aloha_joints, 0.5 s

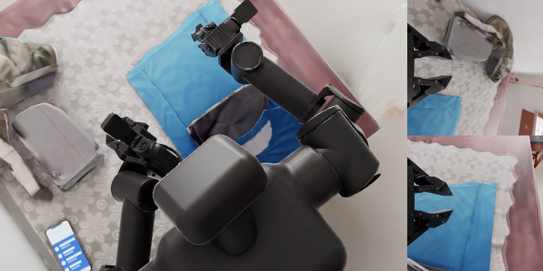R joints -7 -22 15 -92 -110 -8 -68, 461 -274 82, 32 2 -95, -94 -12 -32, 36. L joints 1 15 -40 -116 56 28 80, 380 75 161, 61 20 -76, 31 -95 0, 41. Camera 54 25 1505, 13 -10 -99, -60 -80 0
[0.018, 0.270, -0.707, -2.030, 0.982, 0.492, 1.390, 0.40, -0.124, -0.379, 0.264, -1.603, -1.925, -0.133, -1.188, 0.35]

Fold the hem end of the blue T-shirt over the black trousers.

[0.018, 0.270, -0.707, -2.030, 0.982, 0.492, 1.390, 0.40, -0.346, -0.329, 0.313, -1.282, -1.946, -0.044, -1.107, 0.35]
